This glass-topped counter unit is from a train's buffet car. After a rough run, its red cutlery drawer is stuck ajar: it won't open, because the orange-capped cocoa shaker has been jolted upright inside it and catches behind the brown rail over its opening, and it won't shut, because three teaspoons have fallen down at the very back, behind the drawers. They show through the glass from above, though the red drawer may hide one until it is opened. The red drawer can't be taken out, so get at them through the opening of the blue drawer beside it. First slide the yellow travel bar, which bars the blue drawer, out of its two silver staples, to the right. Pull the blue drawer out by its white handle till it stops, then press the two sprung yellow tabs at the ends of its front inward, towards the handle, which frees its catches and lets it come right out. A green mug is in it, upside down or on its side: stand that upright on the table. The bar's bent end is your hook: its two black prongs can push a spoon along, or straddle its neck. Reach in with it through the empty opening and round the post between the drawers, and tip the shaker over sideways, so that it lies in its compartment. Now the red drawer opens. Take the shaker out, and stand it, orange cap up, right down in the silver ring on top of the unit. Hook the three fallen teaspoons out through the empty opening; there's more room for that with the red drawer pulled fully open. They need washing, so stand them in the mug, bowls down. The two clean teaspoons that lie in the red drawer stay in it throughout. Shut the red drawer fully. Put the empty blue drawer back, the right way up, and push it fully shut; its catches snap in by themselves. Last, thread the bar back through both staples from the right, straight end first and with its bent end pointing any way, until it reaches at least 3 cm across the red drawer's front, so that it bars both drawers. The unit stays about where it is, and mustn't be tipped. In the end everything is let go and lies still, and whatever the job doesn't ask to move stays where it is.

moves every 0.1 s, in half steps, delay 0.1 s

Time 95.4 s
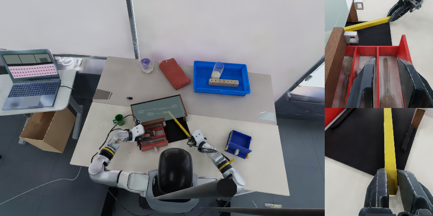C560 R542765353451555568581501558012e585729285 L491743348588543520522500403024e433713296

R510504461496524498490
R506504464494524498490
R504506466494524498490
R500508468492524498490
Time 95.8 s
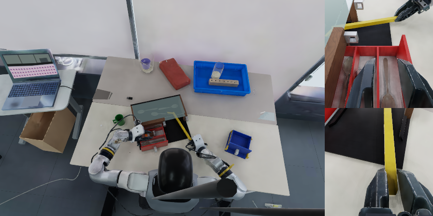C560 R543764348462556574589500546012e585729279 L491743348588543520522500403024e433713296

R500508468492524500490
R500510468492522500490
R498510466494520500490
R496510462494518498490
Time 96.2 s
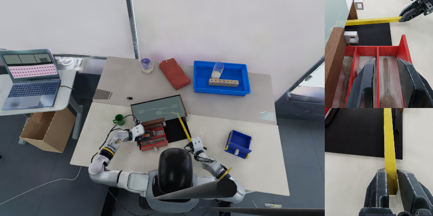C560 R543764344474557578595500532012e584731275 L491743348588543520522500403024e433713296

R494510458494516500490
R491510454494512500490
R491512452494508500490
R495510452494506500490
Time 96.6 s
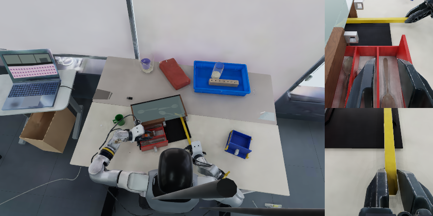C560 R543764339481558579597500523012e582732271 L491743348588543520522500403024e433713296

R497510452494504500490
R501510454
R503510456
R508510457
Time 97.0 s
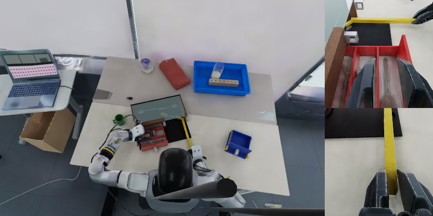C560 R543764334483558580598501521012e582731266 L491743348588543520522500403024e433713296

R510508459
R512508461
R512506461
R512506457e513460477
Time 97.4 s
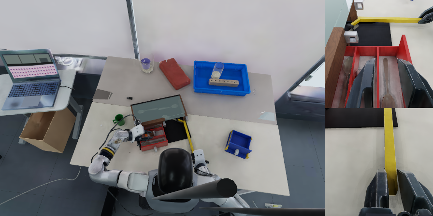C560 R546764329483558579598500521012e584726261 L491743348588543520522500403024e433713296

R509508453494500500490e513456479
R507508451494498502490
R509508449494498502490
R517508453494494502490
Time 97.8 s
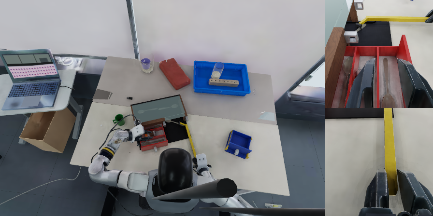C560 R549764322482559579598500522012e586718257 L491743348588543520522500403024e433713296

R521508457494492500490
R532508462494488500490
R540508466494484500490
R549508473494480500490
